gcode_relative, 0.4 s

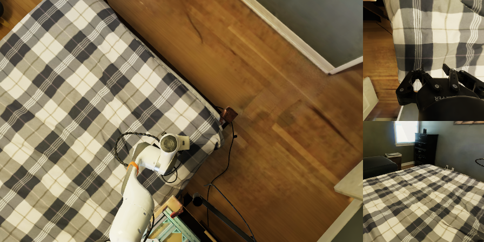R 324 -529 203, -1 0 -100, 100 1 -1, 65. Camera 315 -581 1445, 5 -5 -100, -70 -71 0

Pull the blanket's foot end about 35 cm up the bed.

G91 G1 X-11.1 Y-23.5 Z-25.2 A0.0 B0.1 C0.3 S65.4
